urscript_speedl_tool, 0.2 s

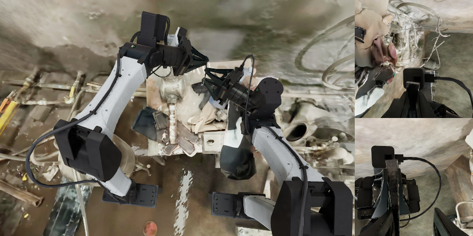R 76 474 327, -79 -1 61, -13 98 -16, 41. L 63 457 374, 90 40 17, 40 -92 8, 10. Camera 745, -4 93 37, 100 4 0

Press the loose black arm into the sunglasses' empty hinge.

speedl(in_tool([-0.003, 0.002, 0.015, 0.00, -0.02, 0.00]), a=5) # right
rq_move(150) # right
speedl(in_tool([0.001, -0.002, 0.001, 0.00, 0.00, 0.00]), a=5) # left
rq_move(255) # left
